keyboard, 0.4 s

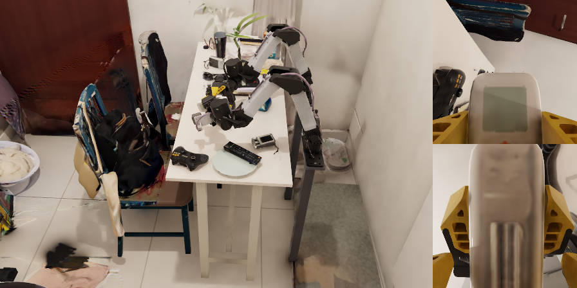R 0 1034 1501, -46 13 -88, 28 96 0, 87. L -48 1050 1494, -45 15 88, -29 -96 2, 54. Camera 1203, 0 65 76, 100 1 0

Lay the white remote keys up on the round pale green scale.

R> d7 r6 w20 L> d3 r2 s21 x24
